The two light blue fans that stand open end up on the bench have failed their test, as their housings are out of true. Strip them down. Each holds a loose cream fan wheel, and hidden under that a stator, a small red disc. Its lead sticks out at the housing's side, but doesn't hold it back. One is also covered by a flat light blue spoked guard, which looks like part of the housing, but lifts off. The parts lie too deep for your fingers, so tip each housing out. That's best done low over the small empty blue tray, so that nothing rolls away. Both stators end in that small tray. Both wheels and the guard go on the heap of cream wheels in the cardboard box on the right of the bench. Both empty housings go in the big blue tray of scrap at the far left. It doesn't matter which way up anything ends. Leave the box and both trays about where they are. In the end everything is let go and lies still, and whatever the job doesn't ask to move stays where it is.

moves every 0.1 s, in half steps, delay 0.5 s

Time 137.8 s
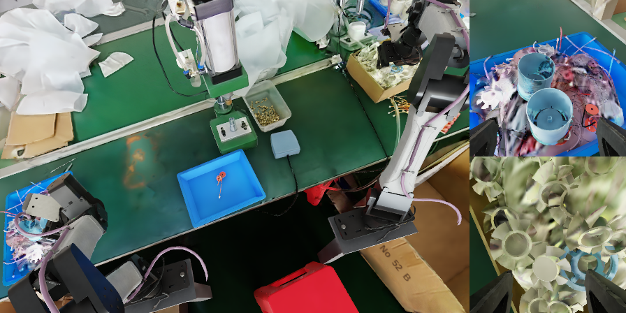C563 R606674415496595532600502506052 L355671297410544504503498600071

R487430486
R485406487
R486418490
R489438488
R491454487
R492456491
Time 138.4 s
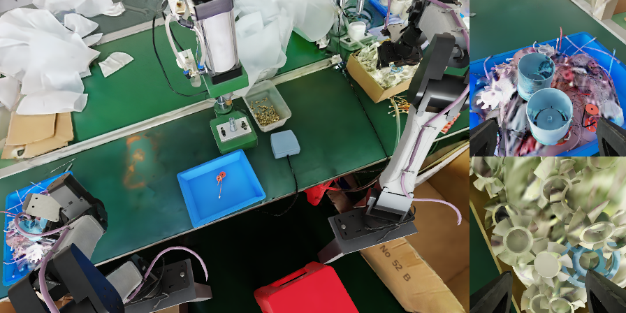C563 R606673414496595531600502505053 L355671297410544504503498600071

R493456496505498497500
R494454498507498498500
R496456501507498498500
R496466501507498498500
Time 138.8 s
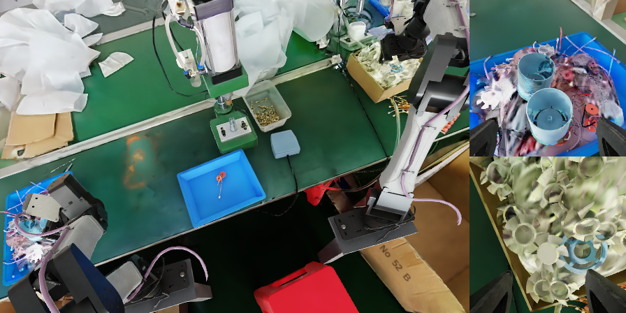C563 R606668414496595530600503504053 L355671297410544504503498600071

R496482501
R496500501
R498510499
R500510500
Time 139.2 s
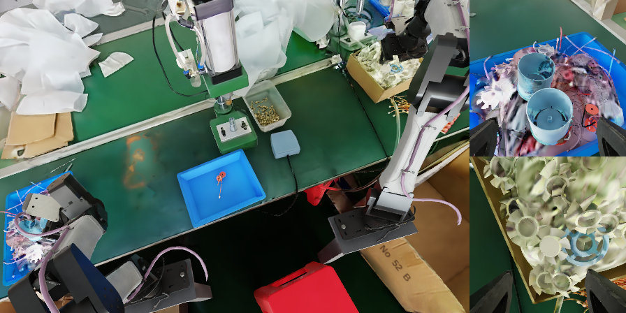C563 R606665413496595529600503504053 L355671297410544504503498600071

R500510500
R500510500
R500510500
R502510501
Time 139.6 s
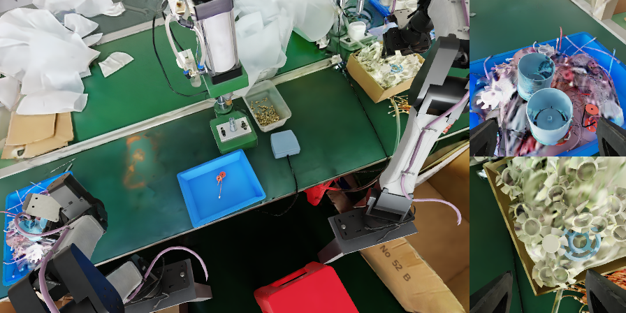C563 R605661413496594533600502505053 L355671297410544504503498600071

R500510500
R500510500
R500510500
R500510500
R502508501
R501506502
R501506502
R501506502
R501506502
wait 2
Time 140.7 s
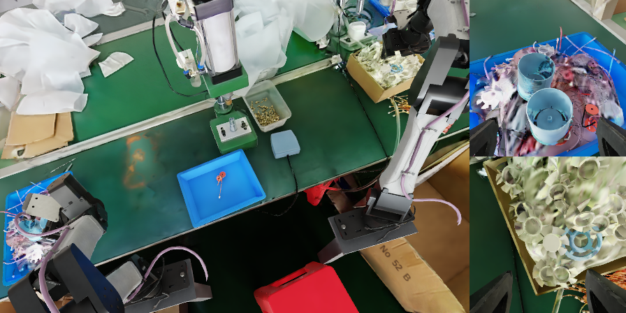C563 R605661412496595532600502505053 L355671297410544504503498600071

hold
hold
hold
hold
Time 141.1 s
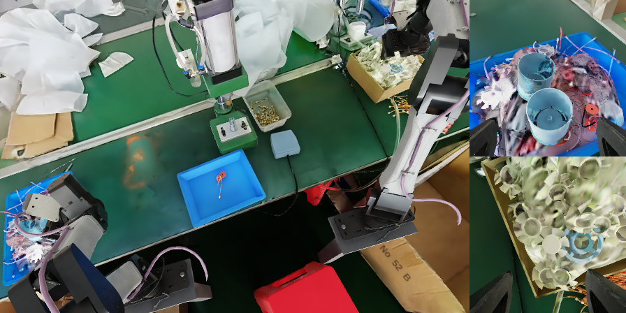C563 R605662413496595532600502505053 L355671297410544504503498600071

done
